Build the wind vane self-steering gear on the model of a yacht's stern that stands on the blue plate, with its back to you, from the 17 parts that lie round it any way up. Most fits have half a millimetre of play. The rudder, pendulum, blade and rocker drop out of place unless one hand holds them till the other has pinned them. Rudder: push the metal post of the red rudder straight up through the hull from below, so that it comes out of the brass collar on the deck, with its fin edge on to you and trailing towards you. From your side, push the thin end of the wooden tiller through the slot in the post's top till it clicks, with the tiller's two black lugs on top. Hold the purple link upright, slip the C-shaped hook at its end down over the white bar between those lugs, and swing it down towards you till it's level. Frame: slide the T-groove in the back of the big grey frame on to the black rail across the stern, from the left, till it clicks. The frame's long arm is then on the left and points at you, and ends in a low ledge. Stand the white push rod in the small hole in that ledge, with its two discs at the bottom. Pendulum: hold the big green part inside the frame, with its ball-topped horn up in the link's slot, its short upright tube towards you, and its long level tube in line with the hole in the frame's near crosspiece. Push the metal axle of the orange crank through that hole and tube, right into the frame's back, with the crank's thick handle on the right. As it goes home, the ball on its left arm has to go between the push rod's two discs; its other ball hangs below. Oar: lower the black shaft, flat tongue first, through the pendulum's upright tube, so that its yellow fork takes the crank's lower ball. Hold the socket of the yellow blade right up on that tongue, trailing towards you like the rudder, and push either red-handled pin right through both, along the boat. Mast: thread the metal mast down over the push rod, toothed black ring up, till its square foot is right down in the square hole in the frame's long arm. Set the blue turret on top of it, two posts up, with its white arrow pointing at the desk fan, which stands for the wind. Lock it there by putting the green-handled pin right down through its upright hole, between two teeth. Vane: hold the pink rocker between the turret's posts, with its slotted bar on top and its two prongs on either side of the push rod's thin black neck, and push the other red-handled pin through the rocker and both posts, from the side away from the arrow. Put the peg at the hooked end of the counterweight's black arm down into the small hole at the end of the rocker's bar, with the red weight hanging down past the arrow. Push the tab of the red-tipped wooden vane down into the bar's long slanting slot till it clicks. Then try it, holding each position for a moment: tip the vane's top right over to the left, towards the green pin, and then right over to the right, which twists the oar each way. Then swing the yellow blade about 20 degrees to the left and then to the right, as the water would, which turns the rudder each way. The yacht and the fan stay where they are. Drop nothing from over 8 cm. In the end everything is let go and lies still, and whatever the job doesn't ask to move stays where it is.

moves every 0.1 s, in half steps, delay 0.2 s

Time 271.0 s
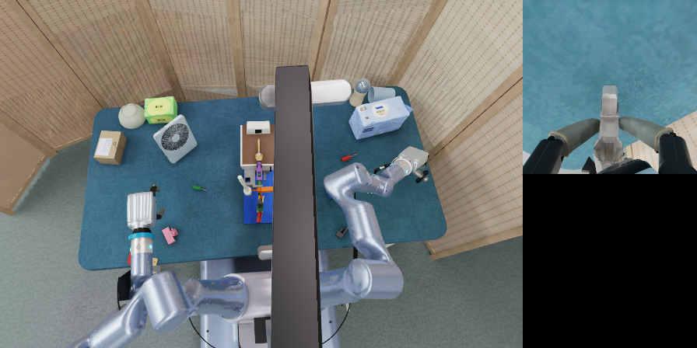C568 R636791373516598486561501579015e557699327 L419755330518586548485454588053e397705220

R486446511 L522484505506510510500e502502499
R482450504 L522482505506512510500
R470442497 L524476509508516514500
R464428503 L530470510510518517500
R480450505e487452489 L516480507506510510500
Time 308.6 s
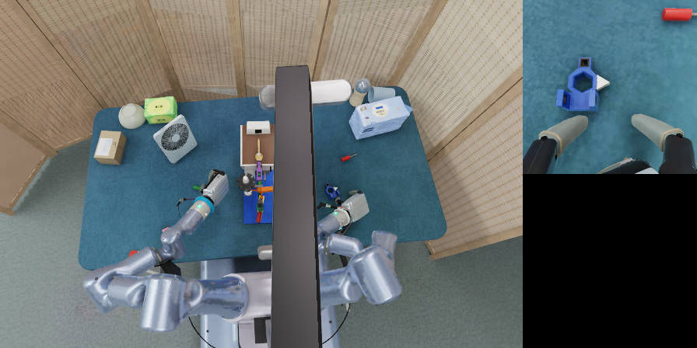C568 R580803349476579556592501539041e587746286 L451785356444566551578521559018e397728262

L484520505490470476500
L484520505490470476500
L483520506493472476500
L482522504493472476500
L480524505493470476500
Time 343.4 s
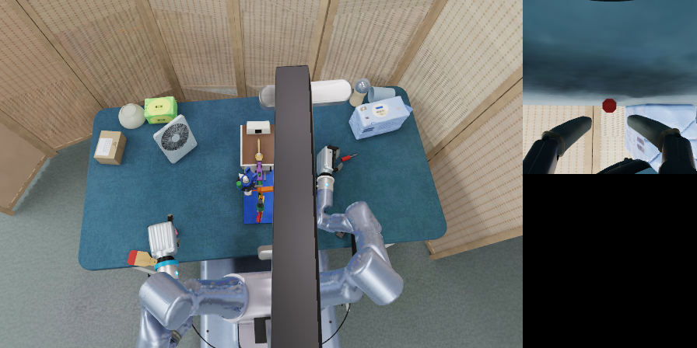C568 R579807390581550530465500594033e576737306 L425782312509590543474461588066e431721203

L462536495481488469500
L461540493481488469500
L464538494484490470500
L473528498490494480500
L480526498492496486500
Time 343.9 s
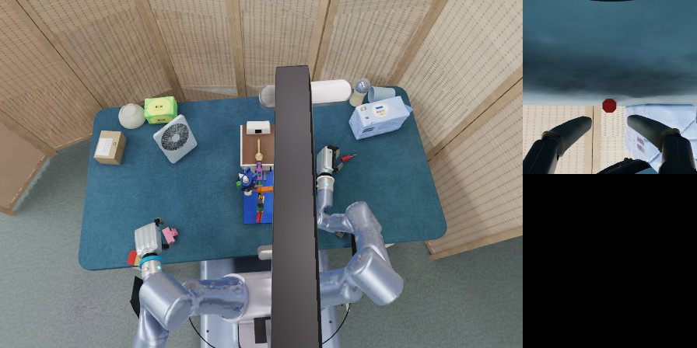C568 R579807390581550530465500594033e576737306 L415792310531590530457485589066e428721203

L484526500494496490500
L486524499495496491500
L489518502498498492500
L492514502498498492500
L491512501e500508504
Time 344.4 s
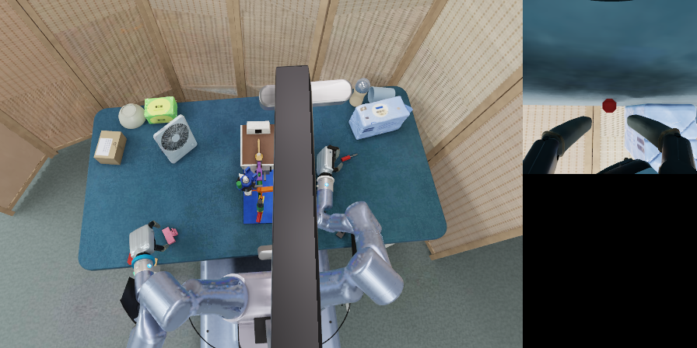C568 R579807390581550530465500594033e576737306 L410798310540588526452496588066e424722206

L491512501497498495500e503510505
L491512501
L492512502497498495500
L496508500
L498502501
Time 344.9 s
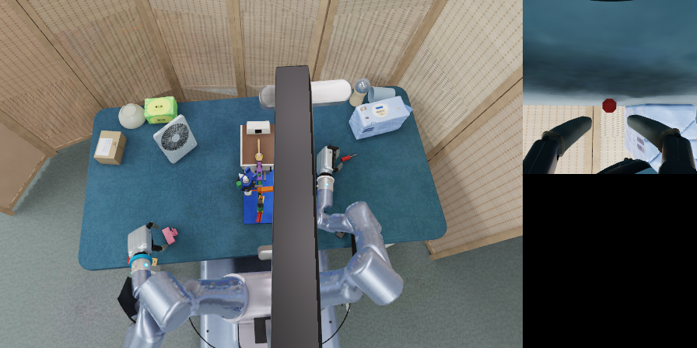C568 R579807390581550530465500594033e576737306 L408801310543587525451500587066e423723207

hold
hold
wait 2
L504514507502500499515
L508524509502500499515
L511526507500500500510
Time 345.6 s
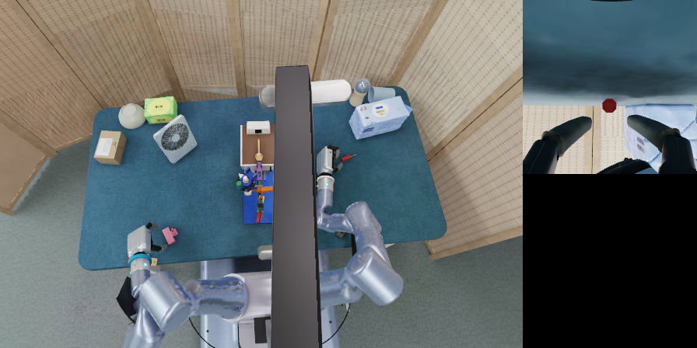C568 R579807390581550530465500594033e576737306 L408803310544586524450501587069e422724208

L508516505
L508514505
L508512505
L508512505
L507510503
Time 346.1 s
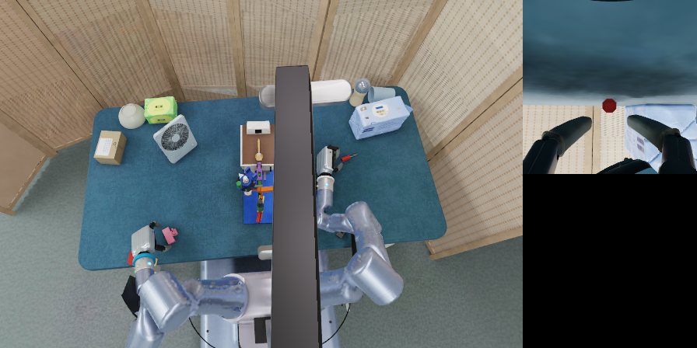C568 R579807390581550530465500594033e576737306 L410807311545586525450501587079e422727211

L507510503
L508512505
L505508504
L504504502500500500460
L500502500500500500460
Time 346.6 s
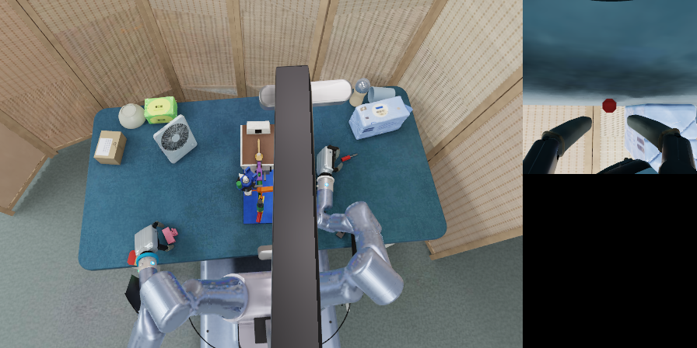C568 R579807390581550530465500594033e576737306 L411810312545586525450501587079e422729212

L500500500500500500460
L500500500500500500460
L499500498500500500460
L499500498500500500460
hold
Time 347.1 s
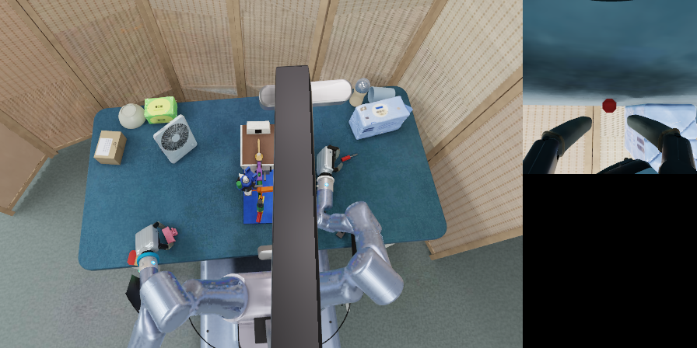C568 R579807390581550530465500594033e576737306 L411810312545586525450501587060e422729212

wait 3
L501472506501502502490
L502442511503504501490
L500418535510508505490
L499412552514514512490e505500497
L497410568519518516490
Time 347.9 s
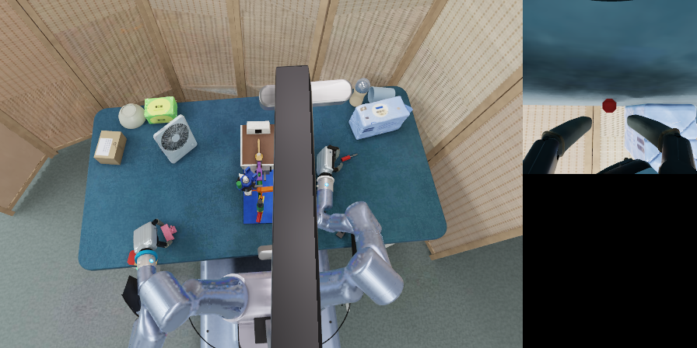C568 R579807390581550530465500594033e576737306 L411803314544587525453498588060e424728210

L495418573522520521490
L496422578523522523490
L497426577524522525490
L502430573524522525490
L506434571524522525490
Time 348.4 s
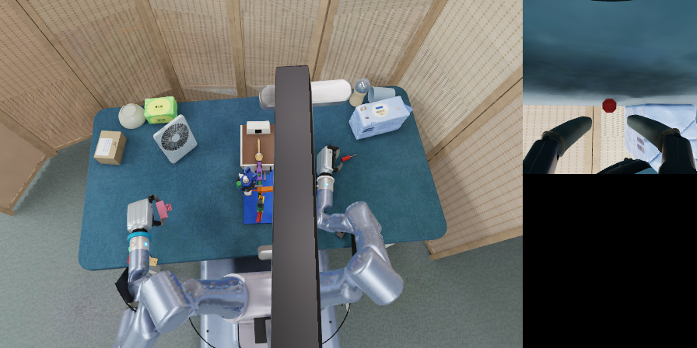C568 R579807390581550530465500594033e576737306 L410782332534588534470476592060e415726215

L511436568524522525490e463502546
L514436566524520525490e470504546
L517436562526520527490
L521436562526520524490
L528438558526520524490
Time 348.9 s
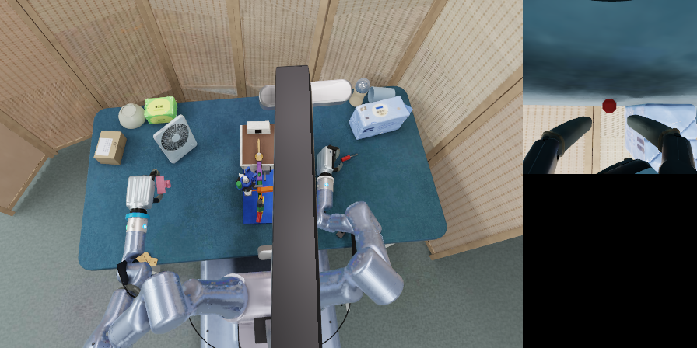C568 R579807390581550530465500594033e576737306 L413765349523585548494452588060e404725227

L533438555528520523490
L537440550528522523490
L540442546526522524490
L544442541526520524490e494508548
L548444536527520521490e499512548
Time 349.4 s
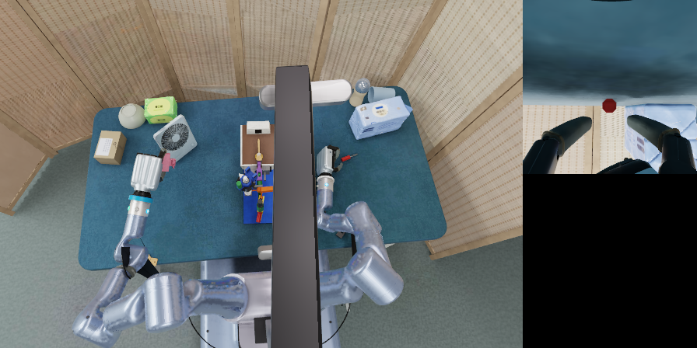C568 R579807390581550530465500594033e576737306 L419751362517577562518436574060e397725240

L550446533527520521490
L554446531527520521490
L555448525528520523490
L556450520528522523490
L558454514527522521490
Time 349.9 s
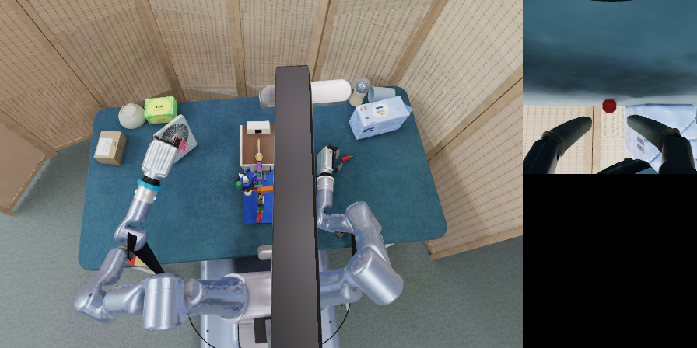C568 R579807390581550530465500594033e576737306 L433737372515562577546427550060e395725254

L560456510527522521490
L564460505527522521490
L564462501527522521490
L565466496524524520490
L566468493524524520490
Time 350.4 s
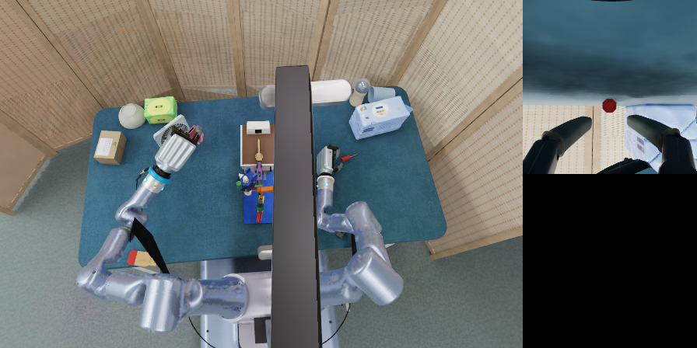C568 R579807390581550530465500594033e576737306 L448726374520546587567429522060e395723267

L565472488525524522490e510492543
L566474486525524522490e512492542
L562476483525524522490
L563480480522524521490
L561484477522524521490
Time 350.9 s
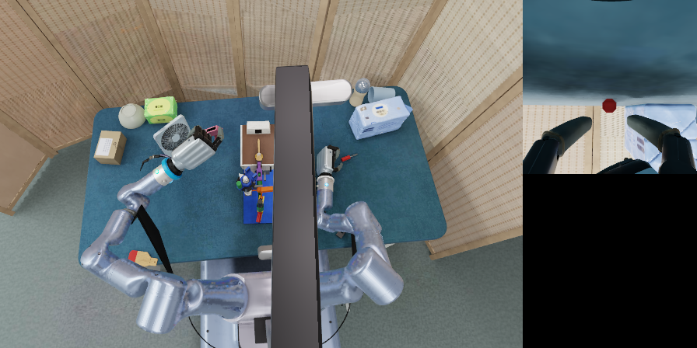C568 R579807390581550530465500594033e576737306 L464719372531532590581442492060e397719279

L563488473522526521490
L562492472521526523490
L561494470522526524490
L558496469522526524490
L558498469519528524490
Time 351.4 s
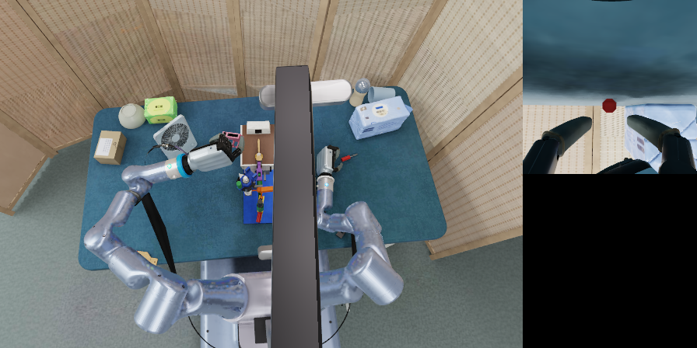C568 R579807390581550530465500594033e576737306 L478716366544523587586461467060e399714289

L558502469517528525490
L557504467516526523490
L535502481511516514490e515488521
L527502483507514512490
L531504481508514514490
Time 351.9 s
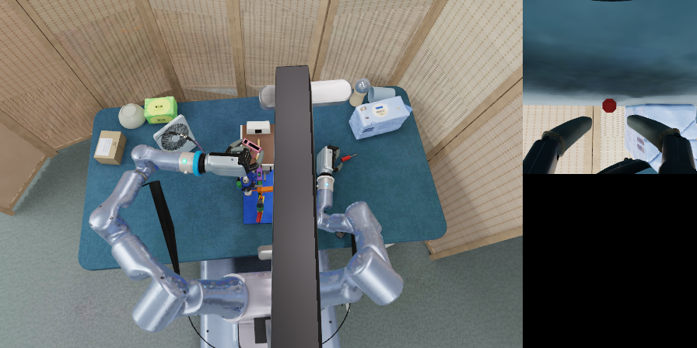C568 R579807390581550530465500594033e576737306 L494716358560520577580488441060e404705300

L533502478508516514490
L521504485506510510490
L506504487503506505490
L496506486
L493504485501502502490
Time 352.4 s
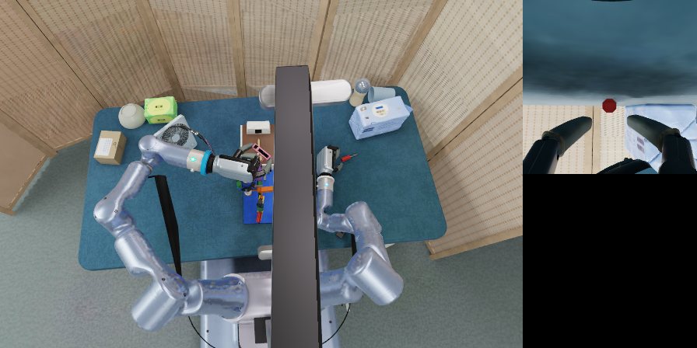C568 R579807390581550530465500594033e576737306 L500717354566522572574499433060e408702304

L493506488
L494504490501502502490
L494506490
L493504488501502502490
L496504493
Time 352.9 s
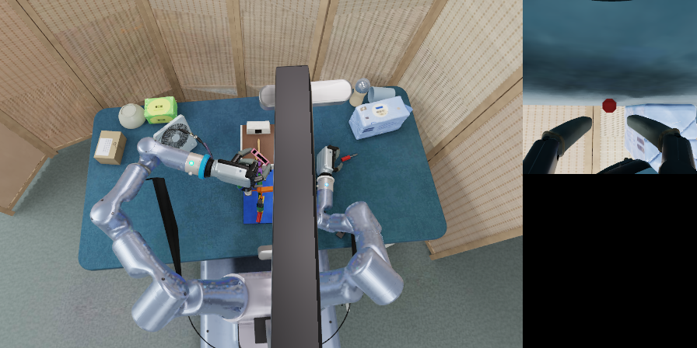C568 R579807390581550530465500594033e576737306 L499718350567523571572501431060e406701302

hold
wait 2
L496502498497490499490
L493504497495478496490
L490502499494474494490
L488502500494474494490
